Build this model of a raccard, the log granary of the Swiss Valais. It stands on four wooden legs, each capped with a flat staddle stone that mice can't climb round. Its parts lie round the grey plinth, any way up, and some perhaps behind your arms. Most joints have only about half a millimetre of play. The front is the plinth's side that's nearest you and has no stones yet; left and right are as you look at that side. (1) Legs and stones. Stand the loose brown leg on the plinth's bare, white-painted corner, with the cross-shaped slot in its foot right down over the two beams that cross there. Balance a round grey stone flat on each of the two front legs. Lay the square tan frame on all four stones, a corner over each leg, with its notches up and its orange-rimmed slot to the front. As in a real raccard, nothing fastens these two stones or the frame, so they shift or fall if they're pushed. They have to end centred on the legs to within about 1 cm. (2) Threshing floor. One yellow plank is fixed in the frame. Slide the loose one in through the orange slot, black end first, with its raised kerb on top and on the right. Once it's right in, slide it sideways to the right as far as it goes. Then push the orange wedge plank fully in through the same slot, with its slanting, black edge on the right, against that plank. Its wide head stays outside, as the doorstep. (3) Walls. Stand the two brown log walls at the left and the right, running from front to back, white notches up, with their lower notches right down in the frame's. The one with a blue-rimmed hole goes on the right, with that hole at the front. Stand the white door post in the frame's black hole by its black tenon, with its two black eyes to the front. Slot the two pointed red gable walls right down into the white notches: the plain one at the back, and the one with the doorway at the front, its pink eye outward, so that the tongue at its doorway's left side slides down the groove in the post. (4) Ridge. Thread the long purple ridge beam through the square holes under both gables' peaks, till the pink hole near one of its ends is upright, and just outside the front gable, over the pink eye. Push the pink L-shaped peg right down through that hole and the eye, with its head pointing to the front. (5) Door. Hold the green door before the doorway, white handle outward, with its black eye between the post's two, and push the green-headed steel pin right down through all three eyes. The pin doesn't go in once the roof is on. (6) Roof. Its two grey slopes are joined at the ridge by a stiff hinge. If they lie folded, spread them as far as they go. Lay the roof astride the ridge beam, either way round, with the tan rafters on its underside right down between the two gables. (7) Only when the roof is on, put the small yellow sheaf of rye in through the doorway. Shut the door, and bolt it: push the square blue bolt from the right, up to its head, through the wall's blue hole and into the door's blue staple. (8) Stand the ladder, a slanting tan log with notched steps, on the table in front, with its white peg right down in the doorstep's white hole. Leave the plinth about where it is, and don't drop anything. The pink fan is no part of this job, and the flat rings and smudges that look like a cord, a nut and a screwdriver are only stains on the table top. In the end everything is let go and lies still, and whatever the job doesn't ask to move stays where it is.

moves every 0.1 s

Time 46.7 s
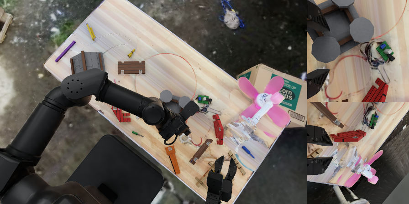C581 R584711218546564562587455480027e521696112 L535731259517597515566500425085e442648277

R486503494489491486500 L499484501
R487505493489491486500 L492477501502502499500
R486505493489491486500e508483480 L486470501503504499500
R488506493490492488500e505486484 L479471501505507498500
